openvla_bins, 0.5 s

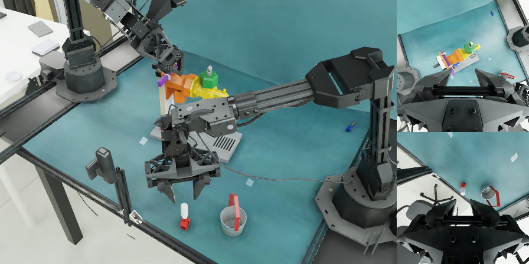R -32 133 826, 0 72 69, 98 -13 13, 39. L -67 -164 900, 46 38 80, 59 54 -60, 68. Camera 796, 0 -73 -69

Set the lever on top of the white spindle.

127 133 132 128 128 128 144 128 128 128 128 128 128 254
